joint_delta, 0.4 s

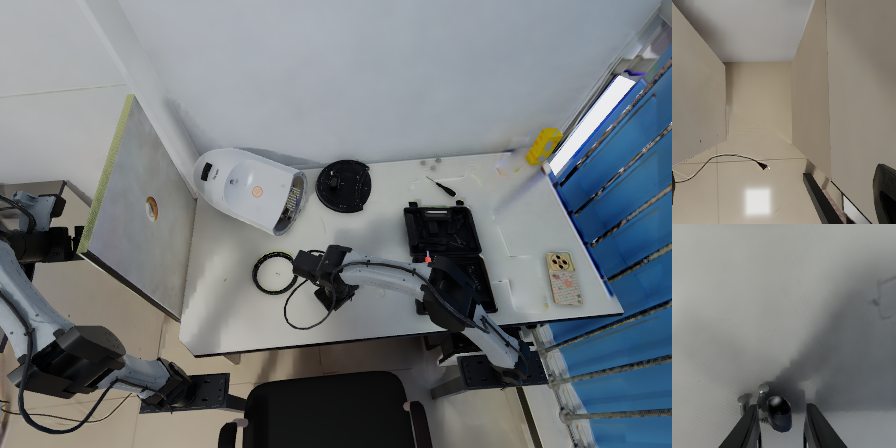R joints 63 136 114 -70 0 27, 202 4 20, -1 -3 -100, 59 -81 2, 23. L joints 42 90 110 -89 19 37, 273 568 300, 47 -1 -88, 0 -100 1, 98. Camera -102 15 956, 51 -2 -86, -6 -100 -1

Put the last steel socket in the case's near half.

R500500500500500500491
